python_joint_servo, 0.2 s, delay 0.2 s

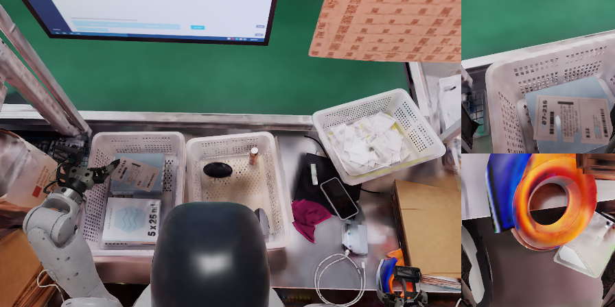R joints -71 36 -5 -120 3 2 -23, 110 -569 75, 46 -15 -87, -10 -99 12, 119. L joints 82 -83 -124 -126 50 -32 -62, 460 357 307, 93 -24 -26, -25 -97 0, 121. Camera 42 -32 1259, 41 0 -91, 3 -100 1
right.servo_j([-1.238, 0.632, -0.087, -2.092, 0.047, 0.042, -0.393])
right.gripper.move(0.119)
left.servo_j([1.439, -1.455, -2.166, -2.194, 0.879, -0.567, -1.088])
left.gripper.move(0.121)

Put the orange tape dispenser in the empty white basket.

right.servo_j([-1.227, 0.580, -0.068, -2.058, 0.075, 0.063, -0.369])
right.gripper.move(0.120)
